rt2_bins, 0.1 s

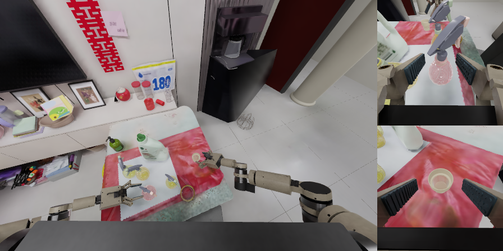R 510 -75 82, 41 57 -71, 81 -59 0, 75. L 294 264 142, 30 -76 -57, -93 -36 0, 57. Base. Camera 173 0 896, 60 0 -80, 0 -100 0

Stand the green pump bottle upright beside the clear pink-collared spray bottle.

0 128 128 128 128 128 128 0 127 131 131 128 128 128 61 128 128 128
